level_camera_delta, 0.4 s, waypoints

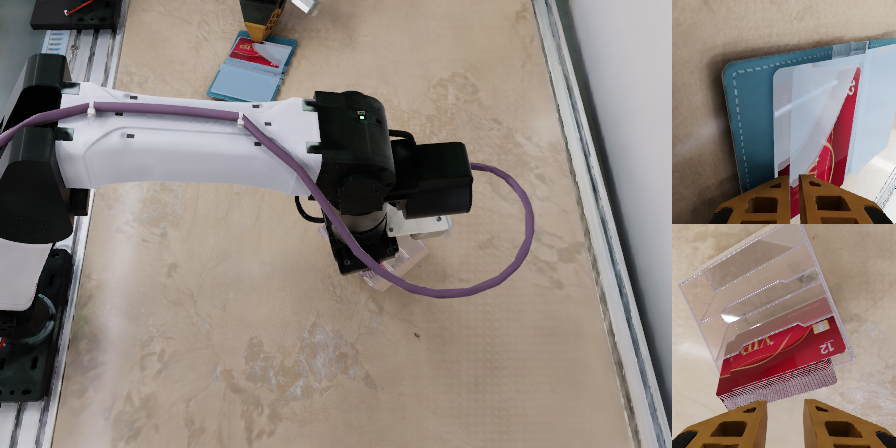R 31 634 289, 5 99 16, 26 14 -96, 16. L -124 735 714, -18 74 -65, -20 -67 -71, 0. Camera 753, 1 90 44, 100 -1 0

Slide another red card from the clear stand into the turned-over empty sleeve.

R507499495519546499499 L500500500
